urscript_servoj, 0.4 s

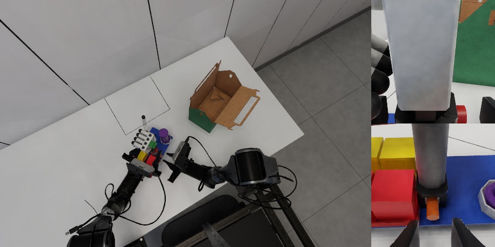R joints 67 114 -32 39 -50 -9, 261 4 68, 74 46 -49, 52 -85 0, 24. L joints -21 102 -27 39 -65 -11, 306 43 159, 53 -83 -18, -84 -54 1, 71. Camera 79 19 1038, 27 -16 -95, -51 -86 0
servoj([1.1635, 1.9837, -0.5520, 0.6818, -0.8702, -0.1614]) # right
rq_move(194) # right
servoj([-0.3681, 1.7874, -0.4628, 0.6757, -1.1269, -0.1961]) # left
rq_move(74) # left

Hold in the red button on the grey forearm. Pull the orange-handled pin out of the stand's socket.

servoj([1.1204, 2.0659, -0.6327, 0.6326, -0.8633, -0.1507]) # right
rq_move(195) # right
servoj([-0.3699, 1.8041, -0.4801, 0.6741, -1.1110, -0.1868]) # left
rq_move(85) # left
